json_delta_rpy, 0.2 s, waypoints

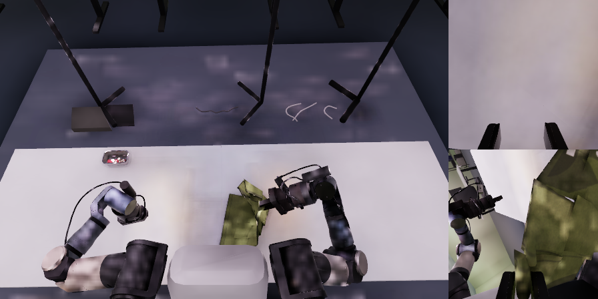R 247 -164 322, -8 85 -52, -28 -52 -81, 12. L 254 376 139, 0 0 -100, 21 -98 0, 39. Camera -122 -25 1336, 53 1 -85, -1 -100 -1

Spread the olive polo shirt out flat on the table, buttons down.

{"right": {"position": {"x": -27.9, "y": -45.0, "z": -42.0}, "rotation": {"roll": -3.5, "pitch": -2.6, "yaw": 0.2}, "grip": 0.00}}
